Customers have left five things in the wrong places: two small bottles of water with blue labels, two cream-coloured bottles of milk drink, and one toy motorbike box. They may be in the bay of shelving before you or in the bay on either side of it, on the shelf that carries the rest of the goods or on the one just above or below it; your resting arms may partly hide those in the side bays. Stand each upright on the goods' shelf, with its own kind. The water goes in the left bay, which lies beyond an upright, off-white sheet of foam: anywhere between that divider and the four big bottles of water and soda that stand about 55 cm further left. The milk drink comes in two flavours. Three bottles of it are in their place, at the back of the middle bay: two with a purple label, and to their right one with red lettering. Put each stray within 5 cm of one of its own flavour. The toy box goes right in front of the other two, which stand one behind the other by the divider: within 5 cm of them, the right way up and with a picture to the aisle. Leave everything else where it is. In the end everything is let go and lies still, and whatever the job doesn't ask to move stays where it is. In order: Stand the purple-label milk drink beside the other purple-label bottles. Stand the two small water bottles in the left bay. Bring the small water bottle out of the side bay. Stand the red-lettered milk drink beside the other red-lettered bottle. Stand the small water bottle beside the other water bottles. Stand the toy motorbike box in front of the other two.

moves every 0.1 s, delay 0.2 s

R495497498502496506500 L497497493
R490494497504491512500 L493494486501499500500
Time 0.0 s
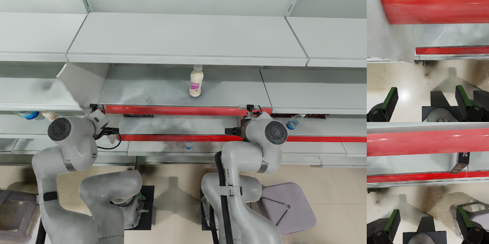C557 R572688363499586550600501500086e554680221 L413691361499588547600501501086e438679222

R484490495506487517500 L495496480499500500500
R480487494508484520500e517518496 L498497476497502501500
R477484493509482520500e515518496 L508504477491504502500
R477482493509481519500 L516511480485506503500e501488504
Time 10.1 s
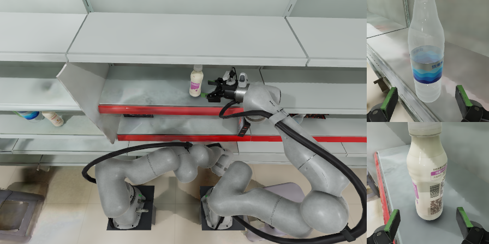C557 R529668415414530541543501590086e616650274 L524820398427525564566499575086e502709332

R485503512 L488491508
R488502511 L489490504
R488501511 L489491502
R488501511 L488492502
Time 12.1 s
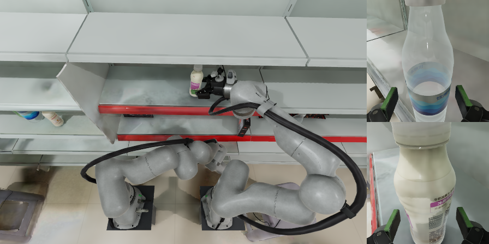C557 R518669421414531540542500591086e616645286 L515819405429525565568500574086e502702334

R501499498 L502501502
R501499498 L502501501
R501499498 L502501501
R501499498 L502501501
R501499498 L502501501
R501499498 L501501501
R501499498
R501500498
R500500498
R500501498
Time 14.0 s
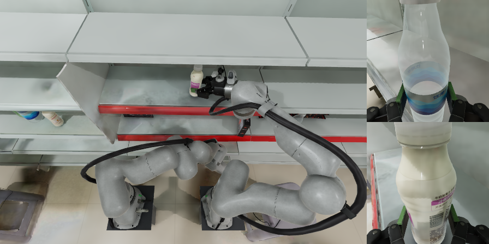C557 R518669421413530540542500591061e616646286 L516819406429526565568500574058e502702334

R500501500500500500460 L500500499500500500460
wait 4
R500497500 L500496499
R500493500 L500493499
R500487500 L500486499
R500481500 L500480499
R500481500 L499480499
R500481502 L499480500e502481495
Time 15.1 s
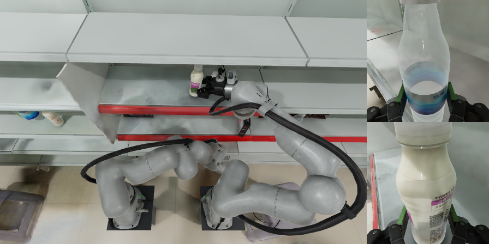C557 R518669420413530539541500591060e616646286 L516819406429526565568500574058e502702334

R500482503 L498480501e503482494
R499482504 L497481501
R499483504 L497481501
R499483504 L497481502
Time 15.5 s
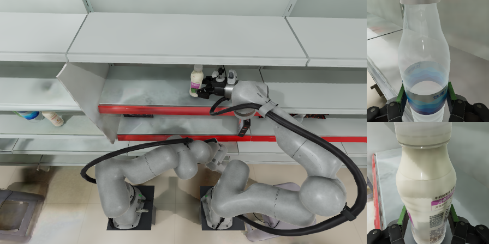C557 R518669420413530539541500591060e616646285 L516819405429527565567501574058e502702334

R499485504 L498483501
R500491503 L497487499
R500497502 L497494498
R500501502 L497499498
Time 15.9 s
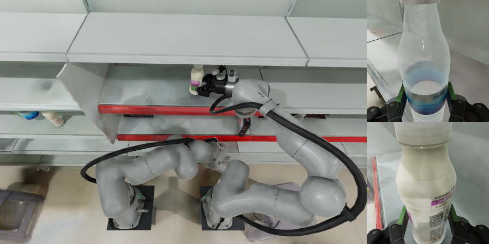C557 R518664420413529540541500591060e616645285 L517815406429526565567500574058e502699333

R500503501 L497502499
R500503501 L499503500
L500503501
L502502501
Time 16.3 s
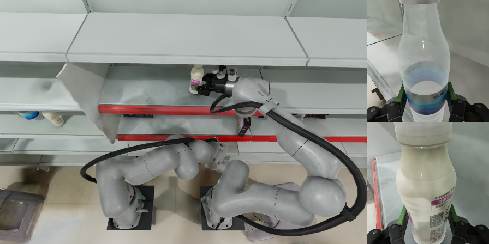C557 R518664420413530540542500591060e615645285 L515814405429526565568501573058e503697333

L502502501
L502502501
L502502501
L498502494499498500490
L495502486497496500490
L489502472493493501490
L485501461490491501490
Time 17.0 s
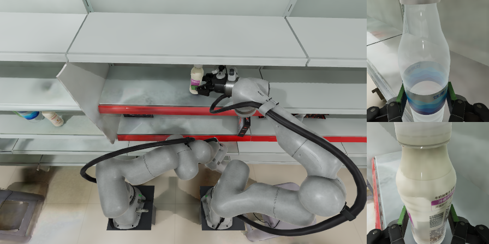C557 R518664421413530540542500591060e615645285 L515814405428526565567501574058e503697333

L486497467491493502490e501485496
L483492465491492502490e500480495
L481489462490491503490
L480489459489491503490
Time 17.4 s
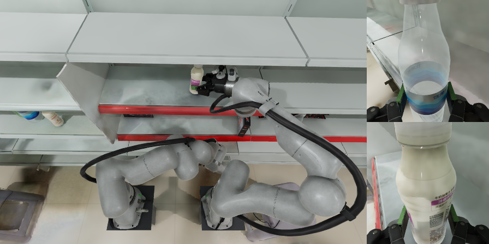C557 R518664421413530540542500591060e615645285 L512816396424531557562506579058e503695332

L478487456488491503490
L476484453487491503490
L475482454488490503490e495468497
L473476457487490503490e493463498
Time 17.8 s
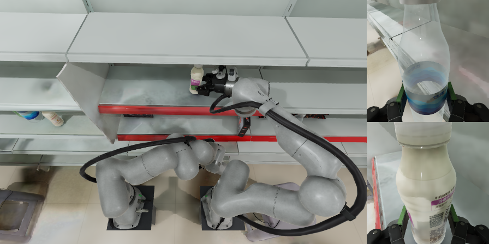C557 R518664421413530540542500591060e615645285 L507816385418534547554515583058e503690331

L472471460487490503490
L476471467489493502490
L475466470489493501490
L474462472489493501490
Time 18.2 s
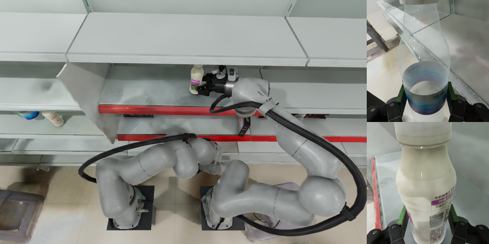C557 R518664421413530540542500591060e615645285 L500812373413536534544525586058e501683331

L472458473489493500490e480451501
L470454476490493500490e477448499
L470452478491493500490
L470451481491494499490
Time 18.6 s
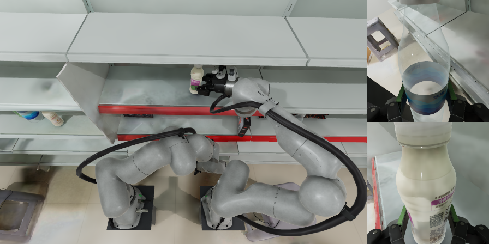C557 R518664421413530540542500591060e615645285 L493803366410537524537533587058e498673331

L477463487493496499490
L477462488494496498490
L477461488495496498490
L475457487495496498490
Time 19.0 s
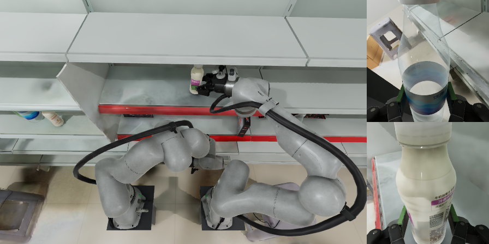C557 R518664421413530540542500591060e615645285 L486792362409538516531539587058e492661331

L481465490496498498490
R502498494500498501490 L480462491496498498490
R505497489499497501490 L478459491497497498490
R508496484499496502490 L475455490497497498490
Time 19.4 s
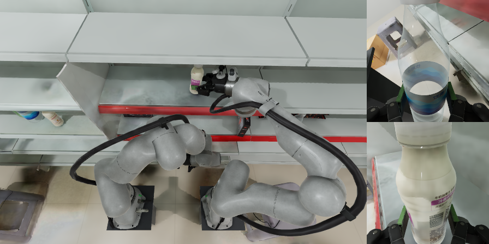C557 R518664420413530540542500591060e615645284 L479782360409539511528541587058e485651330

R508496487499498502490 L481463492497498498490
R511495481498497502490 L479460493498498498490
R513495475498496503490 L478457493498498498490
R515494469497494503490 L474452493498497498490
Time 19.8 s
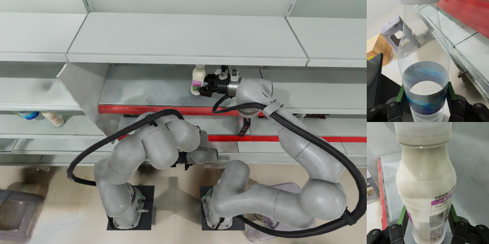C557 R520663417412529537538501592060e616647282 L474774359409541507526542587058e478643328

R511495475497496503490 L480461494
R514495471497496503490 L478459495499498498490
R516495465497495503490 L476457496500498498490
R520495459496494503490 L473452496
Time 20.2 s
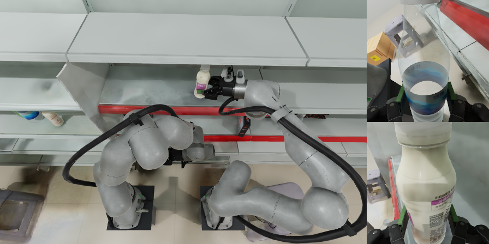C557 R524661410409527531533502594060e617650276 L468765358410543504524542588058e470635325

R515496468497496503490 L479461497
R517497467497496503490 L477459497500498498490
R518499465497495502490 L475458497501498498490
R521500461497494502490 L471454497501497498490
